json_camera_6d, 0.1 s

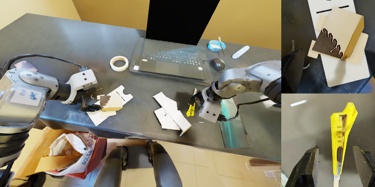R 241 53 392, -5 49 87, -91 -37 16, 45. L -166 19 339, 41 20 89, 50 77 -40, 80. Camera 381, 5 -45 -89
{"right": {"position": [0.241, 0.053, 0.392], "rotation": [-0.401, 0.789, -0.464, -0.914, -0.374, 0.155], "gripper": 0.045}, "left": {"position": [-0.166, 0.019, 0.339], "rotation": [0.766, -0.608, -0.209, 0.499, 0.767, -0.403], "gripper": 0.080}}

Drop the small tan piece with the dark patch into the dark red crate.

{"right": {"position": [0.244, 0.030, 0.367], "rotation": [-0.420, 0.791, -0.444, -0.906, -0.397, 0.149], "gripper": 0.079}, "left": {"position": [-0.154, 0.019, 0.347], "rotation": [0.848, -0.487, -0.209, 0.367, 0.824, -0.431], "gripper": 0.080}}
